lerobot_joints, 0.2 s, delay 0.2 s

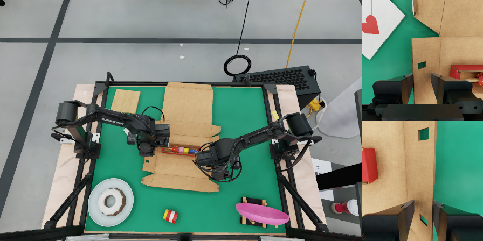R joints 13 109 70 -51 0 -72, -70 -139 36, 1 0 -100, -9 -100 0, 22. L joints 4 102 60 -48 -1 99, 23 167 33, 1 1 -100, -9 -100 -1, 29. Camera -284 9 1012, 40 1 -91, 1 -100 -1
{"right_j1.pos": 12.7, "right_j2.pos": 108.8, "right_j3.pos": 70.0, "right_j4.pos": -51.4, "right_j5.pos": 0.1, "right_j6.pos": -72.0, "right_grip.pos": 28, "left_j1.pos": 4.3, "left_j2.pos": 101.7, "left_j3.pos": 60.0, "left_j4.pos": -48.1, "left_j5.pos": -0.8, "left_j6.pos": 98.7, "left_grip.pos": 36}

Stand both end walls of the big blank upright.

{"right_j1.pos": 12.0, "right_j2.pos": 111.4, "right_j3.pos": 73.5, "right_j4.pos": -52.5, "right_j5.pos": -0.1, "right_j6.pos": -72.7, "right_grip.pos": 14, "left_j1.pos": 4.0, "left_j2.pos": 102.8, "left_j3.pos": 63.3, "left_j4.pos": -50.3, "left_j5.pos": -0.8, "left_j6.pos": 98.7, "left_grip.pos": 18}
